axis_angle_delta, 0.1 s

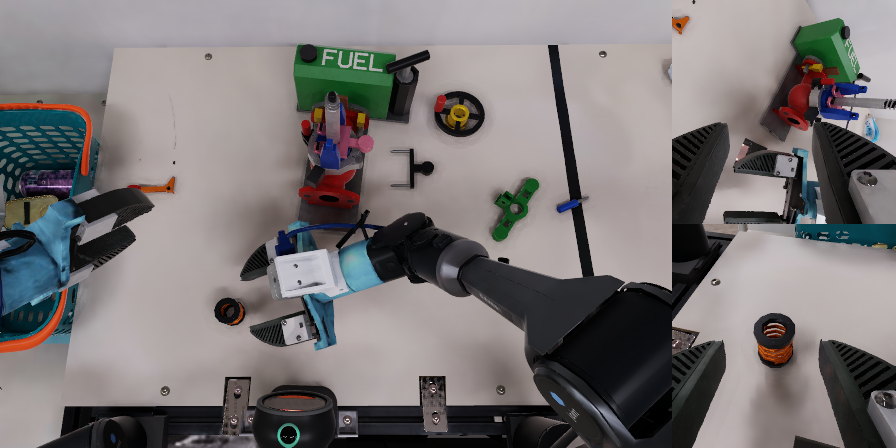R 187 99 64, -20 85 -49, 97 24 1, 62. L 258 219 208, 61 -48 -63, 33 -57 75, 57. Camera 106 -15 709, 28 1 -96, 0 -100 -1

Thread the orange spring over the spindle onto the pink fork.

right position: -0.1 0.6 -0.3; rotation: -0.25 -0.38 -0.89 0.3; gripper: 6.2
left position: 0.0 0.0 0.0; rotation: 0.05 1.00 -0.03 0.1; gripper: 5.8
